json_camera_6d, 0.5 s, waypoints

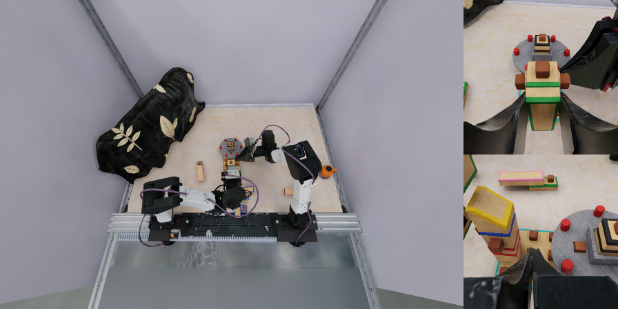R 30 22 1008, -98 18 5, -14 -87 47, 2. L -1 67 899, -5 -86 52, 100 -7 -3, 31. Camera 979, -2 -48 -88
{"right": {"position": [0.030, 0.022, 1.008], "rotation": [-0.132, -0.457, -0.880, -0.138, -0.870, 0.473], "gripper": 0.002}, "left": {"position": [-0.001, 0.067, 0.899], "rotation": [-0.061, -0.512, -0.857, 0.997, -0.073, -0.027], "gripper": 0.031}}

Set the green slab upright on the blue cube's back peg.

{"right": {"position": [0.029, 0.023, 1.004], "rotation": [-0.116, -0.453, -0.884, -0.154, -0.871, 0.467], "gripper": 0.001}, "left": {"position": [-0.001, 0.065, 0.913], "rotation": [-0.033, -0.521, -0.853, 0.999, -0.041, -0.013], "gripper": 0.021}}
